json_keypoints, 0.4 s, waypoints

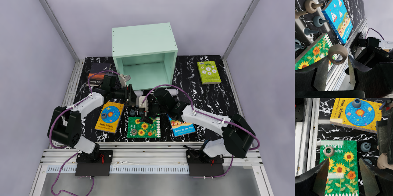R 184 46 168, 2 88 -47, 100 0 6, 55. L 269 60 160, 15 -89 -43, -26 -46 85, 36. Camera -170 -14 957, 51 3 -86, 1 -100 -2
{"right": {"points": [181.1, -60.4, 223.9, 146.5, 45.5, 165.9, 221.1, 45.9, 170.1]}, "left": {"points": [250.6, 166.9, 212.3, 261.4, 47.5, 183.9, 276.0, 73.0, 136.7]}}

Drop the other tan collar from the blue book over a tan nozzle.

{"right": {"points": [147.8, 14.3, 215.3, 103.6, 76.7, 115.3, 179.1, 83.9, 115.2]}, "left": {"points": [260.6, 170.6, 228.4, 266.8, 75.5, 152.2, 286.7, 106.2, 128.1]}}
